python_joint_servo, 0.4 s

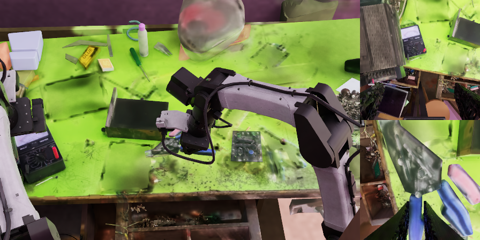R joints 41 114 94 -59 -7 -30, 303 -12 105, 6 22 -97, 95 -30 -1, 20. L joints 13 77 98 -83 7 10, 279 356 314, 47 -1 -88, 1 -100 2, 94. Camera -331 129 1040, 61 -11 -78, -18 -98 0
right.servo_j([0.722, 1.990, 1.636, -1.023, -0.130, -0.532])
right.gripper.move(0.020)
left.servo_j([0.230, 1.350, 1.705, -1.447, 0.125, 0.176])
left.gripper.move(0.094)

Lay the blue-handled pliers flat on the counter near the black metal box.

right.servo_j([0.868, 2.212, 1.902, -1.093, -0.064, -0.347])
right.gripper.move(0.007)
